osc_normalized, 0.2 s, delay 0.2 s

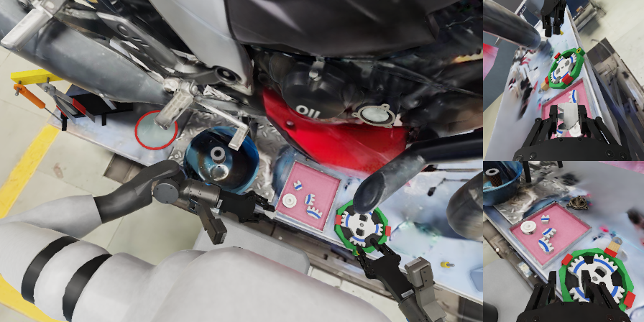R 245 -245 133, 60 62 -50, 73 -69 2, 33. L 228 15 137, 15 -96 -26, -70 8 -71, 26. Camera 106 39 904, 28 12 -95, 38 -92 0

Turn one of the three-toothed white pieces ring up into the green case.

[-0.046, 0.174, 0.010, 0.027, -0.057, 0.229, -0.06, -0.042, 0.023, -0.014, -0.022, -0.301, -0.140, 1.00]
